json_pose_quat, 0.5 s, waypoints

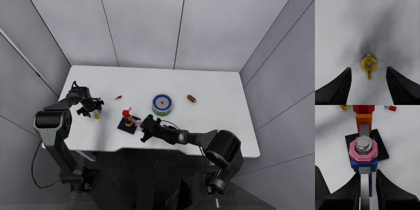R 252 41 89, 41 60 -69, 82 -57 0, 18. L 350 333 49, 1 1 -100, 50 -87 0, 49. Camera -89 -22 936, 50 -1 -87, 2 -100 2
{"right": {"position": [0.252, 0.041, 0.089], "rotation": [0.183, -0.813, -0.428, -0.350], "gripper": 0.018}, "left": {"position": [0.350, 0.333, 0.049], "rotation": [0.003, -0.966, -0.259, -0.006], "gripper": 0.049}}

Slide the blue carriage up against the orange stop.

{"right": {"position": [0.256, 0.051, 0.101], "rotation": [0.193, -0.803, -0.428, -0.367]}, "left": {"rotation": [0.003, -0.966, -0.260, -0.006]}}
